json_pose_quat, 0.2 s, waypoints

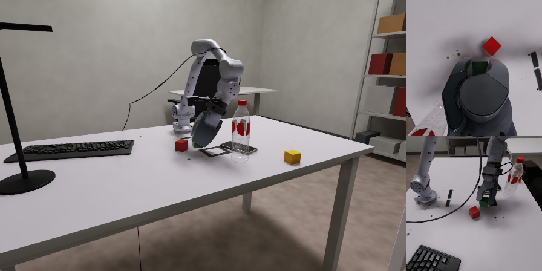R 338 -94 56, -14 -48 -86, -95 32 -2, 46. Camera 1114 -517 334, -83 48 -28, 50 87 0
{"arm": {"position": [0.338, -0.094, 0.056], "rotation": [0.207, 0.563, -0.784, 0.160], "gripper": 0.046}}

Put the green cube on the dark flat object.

{"arm": {"position": [0.352, -0.068, 0.084], "rotation": [0.169, 0.581, -0.770, 0.202], "gripper": 0.000}}
